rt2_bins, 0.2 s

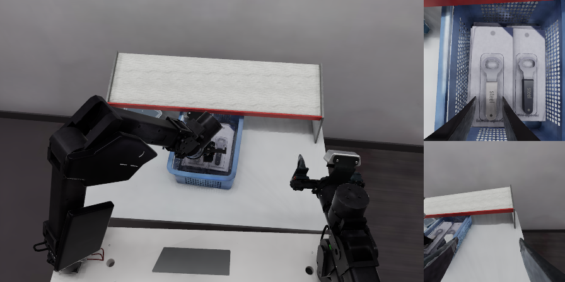R 238 -278 198, 97 11 -21, 7 -98 -18, 88. L 329 30 68, 46 -4 -89, -8 -100 0, 37. Camera -215 -36 943, 55 2 -83, 5 -100 1

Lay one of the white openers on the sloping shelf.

0 128 128 128 128 128 128 0 129 128 126 128 128 128 150
